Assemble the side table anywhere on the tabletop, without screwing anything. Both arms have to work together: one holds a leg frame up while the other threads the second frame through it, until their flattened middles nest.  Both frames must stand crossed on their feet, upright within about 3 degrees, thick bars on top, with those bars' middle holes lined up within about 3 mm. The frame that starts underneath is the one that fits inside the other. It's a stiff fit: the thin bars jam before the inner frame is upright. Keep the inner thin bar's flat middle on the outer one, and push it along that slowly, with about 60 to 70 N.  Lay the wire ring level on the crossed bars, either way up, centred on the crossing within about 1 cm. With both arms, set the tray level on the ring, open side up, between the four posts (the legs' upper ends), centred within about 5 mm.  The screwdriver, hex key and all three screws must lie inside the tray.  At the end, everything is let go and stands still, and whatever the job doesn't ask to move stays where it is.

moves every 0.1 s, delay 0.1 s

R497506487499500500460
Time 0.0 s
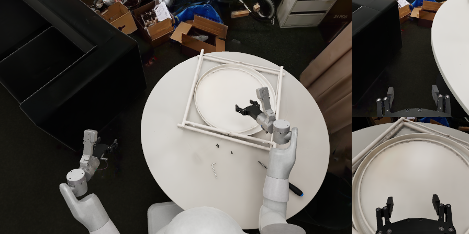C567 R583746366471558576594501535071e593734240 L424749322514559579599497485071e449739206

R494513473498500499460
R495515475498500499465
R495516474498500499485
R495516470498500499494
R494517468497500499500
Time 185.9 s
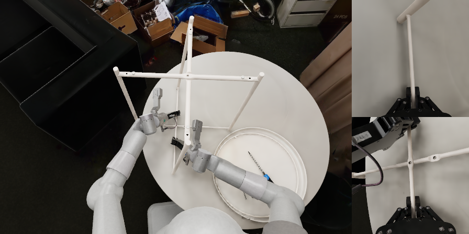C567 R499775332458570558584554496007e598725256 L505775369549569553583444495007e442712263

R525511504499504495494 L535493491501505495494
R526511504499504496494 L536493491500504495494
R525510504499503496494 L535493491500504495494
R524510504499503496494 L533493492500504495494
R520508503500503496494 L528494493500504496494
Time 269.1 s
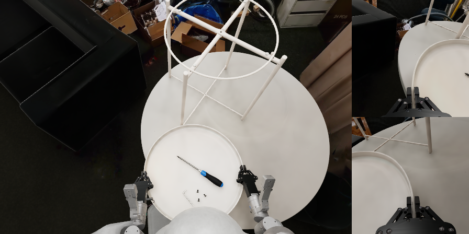C567 R576756293488534593598519506006e603697162 L466756286501534594598480506005e396698212

R492500503499498500495 L492500494499497501496e499500489
R494500503 L495500495e500501487
R495500502 L495501496
R495500502500498500496 L495500496500499500496
R495500503 L496500496
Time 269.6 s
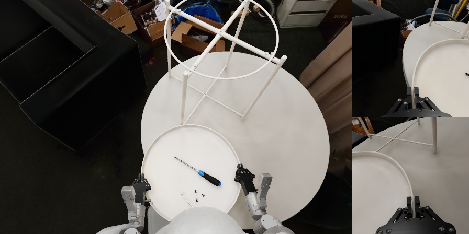C567 R573756295485535593598519509006e604699163 L463755285498535594598481509005e396698208

R495501502 L495500497500498500496
R495501502499498500495 L495500496
R495501502 L496500496499498500496e500500489
R497501501 L497500498e500500490
R499502500 L498501498
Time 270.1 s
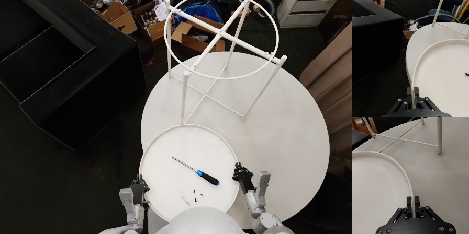C567 R570755296483535592598519511006e604700164 L461755283496535594597481512005e395697206

hold
hold
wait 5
R496500501500499499495 L497499498
R492500503500498499495 L493499496500498500496
R490499505500498500495 L492499495
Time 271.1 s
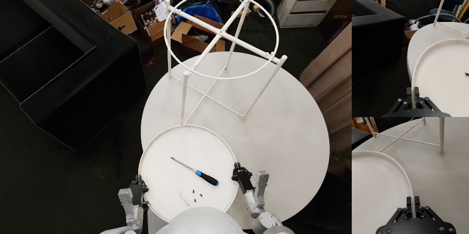C567 R569756296482535592598518512006e605701165 L460755282495535593597481512005e395696205

R490498506500498501495 L491500495500497500496
R489498506500497501496 L490500495500497500496e500498490
R487499506500497500496 L489500494500497500496e500497488
R485499506501497500496 L487501493500497500496
R484500506501497500496 L486502493500497500496
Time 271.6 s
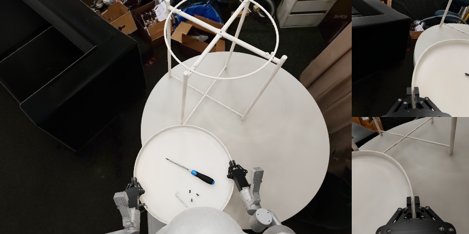C567 R563756298477536591597518517006e605704168 L455755280491535593597481517005e395694201

R484501507500497500496 L486503493500496500496
R484501507500496501496 L487503493500496501496
R490500504 L492502496
R491501504 L493502496500498500496
R489502504500498500496 L491503495e501498490
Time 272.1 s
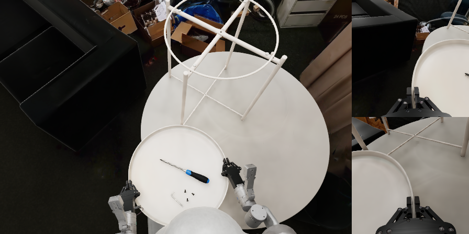C567 R557757301473535590596519522006e605709171 L450756277486535593596481522005e394692200

R490502504e503506508 L492503495500498500496e501498489
R494500503 L495502496
R495500502500498500496 L497502497
R495500503 L496502498500499500496
R494501503 L495503498
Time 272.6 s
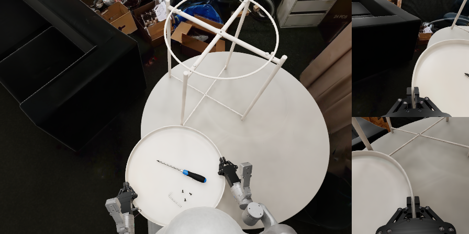C567 R553757302471536589595518524006e606711174 L447756275484535592595480524005e394691197

R494501502500499501496 L495503497500498501496
R494501502 L496502497e502502491
R495501502500499501496 L496503497e502501490
R497500502 L498503498
L499502499
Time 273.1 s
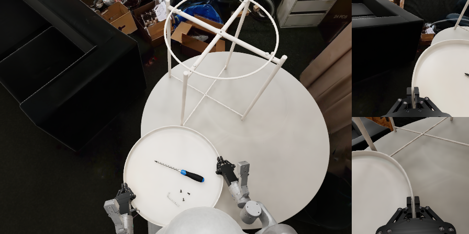C567 R551758303469536588595519526006e606713175 L445757274482534592595481526005e395691195

hold
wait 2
R491501503500498500496 L493503496499498500496
R483504506500496500496 L487506493499496500496
R474506508501495500496 L479508491500495500496
R467506510501495500496 L474509489500494500496
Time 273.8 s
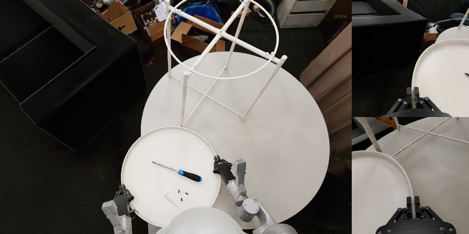C567 R546760305466536587594519529006e605716178 L441759272479535591594481529005e394690194

R464506510500495500496 L471508489500494500496
R464505510500495500496 L471508491500495500496e498489494
R464505510500495500496 L471508491500496500496e498489494
R477503506500497500496 L482505494
R478503507500497500495 L483504495499497500496
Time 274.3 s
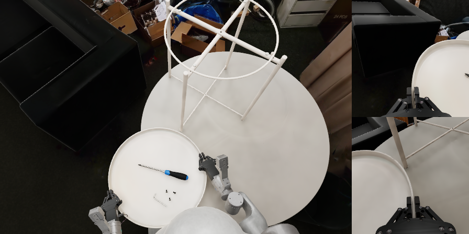C567 R529763309459536584591518537006e600725187 L428763267471535589591480537005e393686193

R471504510500496500495 L477506494499496500496
R465504512501495500495 L473507493500495500496
R478501508 L483504495500497500496
R478501510500497500495 L485504496500497500496
R471502513500496500495 L480506495500495500496e501498493
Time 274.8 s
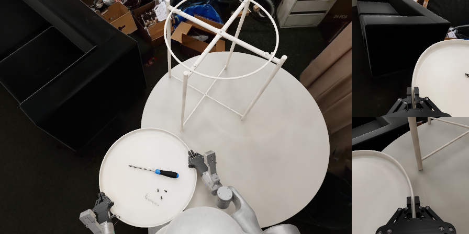C567 R517766313454536581589518543006e594731194 L418765265466535587588480543005e392683194

R466502516501494500495e488514529 L476506495500494500496e501497493
R478500510501496500496e494508520 L485504496499496500496
R479500513501496500496 L487503497500496500496
R473502517500495500495 L484504497500495500496
R469501521500494500496 L482504498500494500496
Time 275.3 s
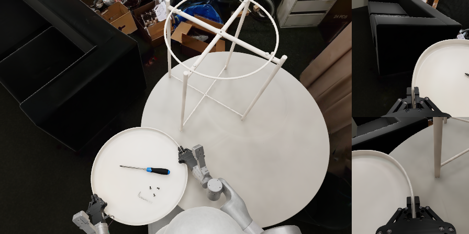C567 R504768318447537577585518550006e589736205 L409767263459536584584480550005e393682192

R470499523501494500496 L483503501500493500496
R470498525501494500496 L484502504501493500496e503504491
R477497520501495501496 L488502503501495500496e503504490
R478498520501495501496e493502531 L489502503500496500496
R475500523501495500495e492500536 L487502505500495500496
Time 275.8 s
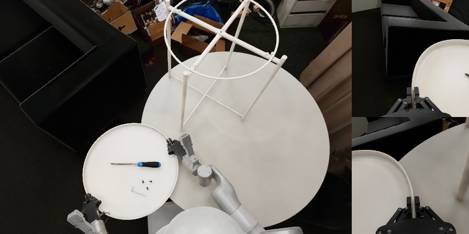C567 R491769328440537571580518558006e581740219 L401769263451535580579480558005e393683190

R479496521502496500495 L490500507501496500496
R480495523501497500495 L489500512501496500496
R478497526500497501496 L486500516500496500496e502504495
R475495530501497501496 L484498519501497500496e502504494
R477494529e487492537 L482498522
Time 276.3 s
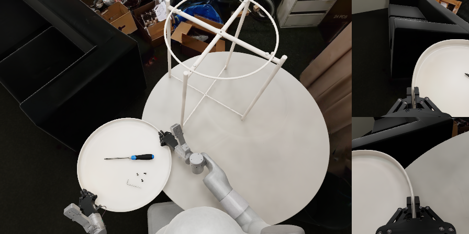C567 R480770340436536567576518563006e575739234 L395769269446535576575480563005e394685190

R479494529e488490536 L480498527
R481492530502501500495 L479495532501501501496
R484492526501503500495 L479493532501502502496
R488493521501504500495 L480494532500503501496
R490493520501504501496e492490521 L480493533501504501496
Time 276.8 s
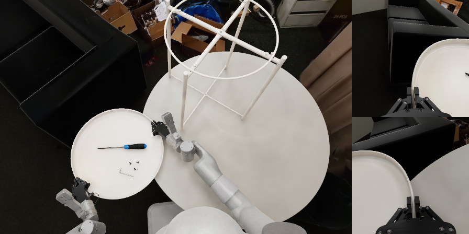C567 R471769353437536568577518561006e567735247 L386768283447536577576480562005e393684192

R493495512e500492518 L487494521
R495494511501502499496 L488494521501503501496
R496496512500504499496 L485495528500505500496
R493494514500505500496 L480491534501505500496
R495495509501503501496e497493512 L487492522
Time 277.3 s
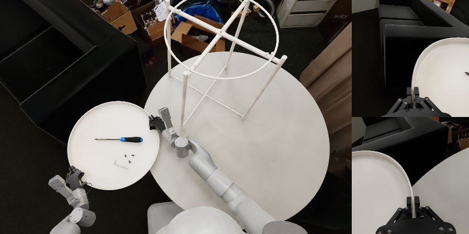C567 R468767359442536573581518556006e563732254 L378767295453536580581481556005e393684194

R495494508501503501496e499493513 L487492521502503501496
R496494510501504499496 L486493528501505500496
R495491512501505500496 L482489533501505501496
R494490511500506500496 L481487533501505501496
R494490510500506500496 L482487533501505500496
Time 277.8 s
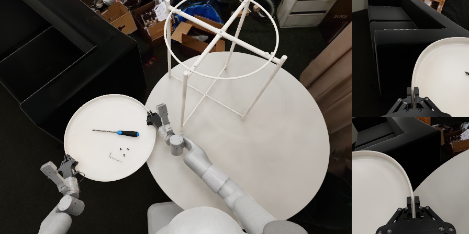C567 R466765364448536578585519549006e559729258 L371764308460536584585481549005e393687196

R494489509500506500496e494490513 L483487532502505500496
R495488508501506500496e496489515 L484485532502505500496
R494485509502505499496 L484483533501506501496
R494485509501505500496 L483481535502506501496
R495490505 L488487521502502500496
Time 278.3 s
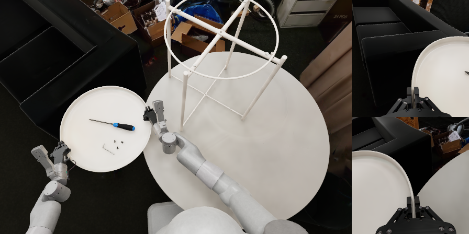C567 R464760369457536583590519538006e554725262 L364759324470537588590481538005e394692200

R495489505500503500496 L490486520502502500496
R496487506500505500496e496486516 L488483526500505500496
R493479508501506500496 L485477532501505501496
R495484506502503499496 L490483521502503500496
R494476507502503499496 L489477525502504500496
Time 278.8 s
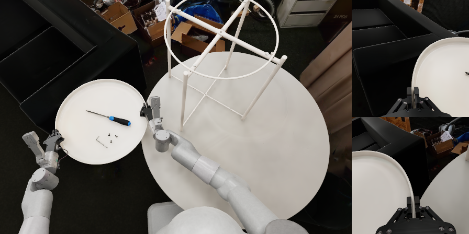C567 R463754372464536586593520530006e551718268 L358753335477537590593482531005e395696207

R492470508500506499496 L485468534500506500496
R490452512502505499496 L483451536502505500496
R490441515505503498496 L485445532503504500496
R490441511503502499496 L488443522502502500496
R491435511504500498496 L490440516
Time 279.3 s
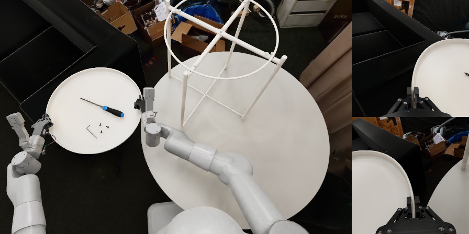C567 R459738375472539588596521521006e549702280 L352736349486538592596481523005e395695218

R492435509503499499496 L492438508
R493439507502498499496 L494438503502498501496
R495439507502497500496e503469511 L497439498502497501496
R497439506502497500496e505468511 L500439495502497501496
R499438506502496499495 L503438493502497500496
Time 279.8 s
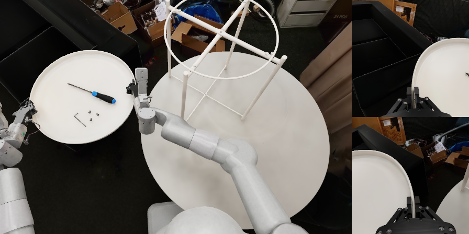C567 R456709378471537588595520523006e549686287 L349708350483537591595481525005e392687218

R500438506502496499496 L504439492501497500496
R503439506502496500496 L507439491501497501496
R504439506501496500496 L509439490502496501496
R506440506501496500496 L512441489502496501496
R508440505502496500496 L513441490502497501496
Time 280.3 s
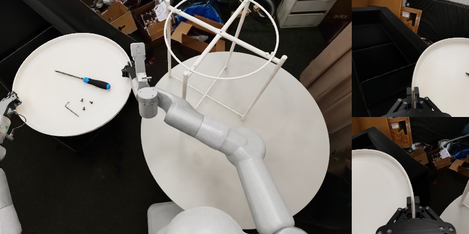C567 R457681380465538586593518530006e552672290 L352681345477538590593480532005e391680215

R512441505502496500496 L517441491502497500496e501499511
R515441505502497500496 L520441492502497500496
R521443506501498500495 L525443495503498500496
R525444506501498500495 L528444497503499500496
R532448506 L534447503
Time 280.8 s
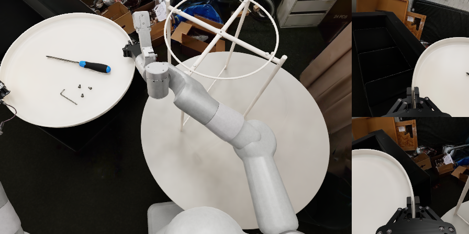C567 R463654382459538583591517537006e556659291 L361655340471538588590480538005e391678222

R537452506502501501495 L537450507503501501496e506483528
R544460506502503501495 L542458513503503501496e506480525
R548465505501503500495e530484499 L544463515502504501496
R545475505501503500496e528488499 L541473517502504501496
R540480505502504500496 L536479517502504500496
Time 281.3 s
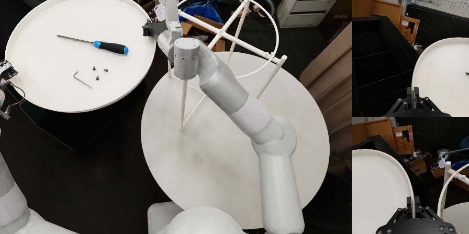C567 R483635385461536585592518535006e567650291 L380635345474536589591480535005e395672236

R536487504501504500496 L532485516501503500496e505482510
R523491502 L521490509e499483499
R522493502500501500496 L520491509500502501496
R529493502500502500496 L526491513500503501496
R539491504501504500496 L535491517501504501496
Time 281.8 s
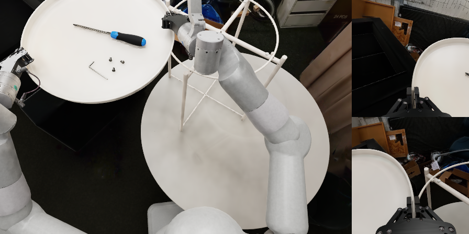C567 R498630386466536587594517530006e576649291 L393630352478536591593479531005e397666241

R524494503 L522494511e502489502
R524497503500502500496 L521496511501503501496e502487501
R528497502500502500496 L526495513501503501496
R538497505500503501496 L534494517501503500496
R524499503 L522495510
